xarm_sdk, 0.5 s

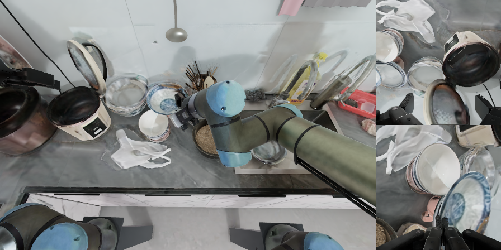R 438 47 432, 47 41 -78, 59 51 62, 3. L 378 407 620, 51 -2 -86, 0 100 -3, 87. Camera 68 -4 943, 51 3 -86, 3 -100 -2
right.set_servo_cartesian([438.4, 46.6, 432.4, 141.5, -0.1, 131.0])
right.set_gripper_position(27)
left.set_servo_cartesian([378.0, 407.0, 620.5, -178.3, 30.5, -179.0])
left.set_gripper_position(846)

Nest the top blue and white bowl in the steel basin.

right.set_servo_cartesian([415.6, -105.8, 419.3, 140.9, 0.2, 153.3])
right.set_gripper_position(0)
